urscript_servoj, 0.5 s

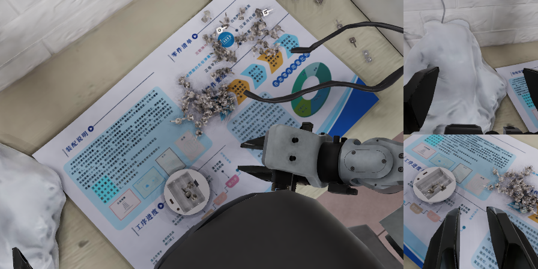R joints 21 -61 22 -49 30 16 -1, 157 -94 69, 60 56 -57, 68 -73 0, 23. L joints 54 60 36 -49 -65 2 3, 220 225 173, 93 -20 -32, -21 -98 0, 82. Camera 115 13 717, 15 -12 -98, -60 -80 0
servoj([0.3672, -1.0628, 0.3789, -0.8484, 0.5191, 0.2802, -0.0170]) # right
rq_move(183) # right
servoj([0.9461, 1.0459, 0.6266, -0.8616, -1.1365, 0.0337, 0.0539]) # left
rq_move(0) # left

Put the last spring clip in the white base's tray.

servoj([0.3674, -1.0707, 0.3623, -0.8443, 0.5350, 0.2780, -0.0152]) # right
rq_move(179) # right
